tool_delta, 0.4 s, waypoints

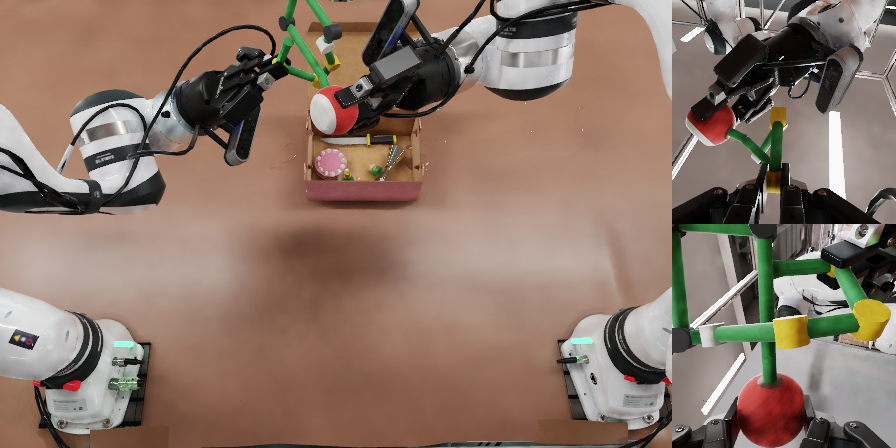R -6 475 334, -77 -29 -57, -34 94 -2, 53. L -83 504 428, 81 -58 -6, 12 7 99, 14. Camera 1020, -1 93 37, 100 1 0

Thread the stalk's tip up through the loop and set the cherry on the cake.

R539540487427505525460 L491530478472522477486
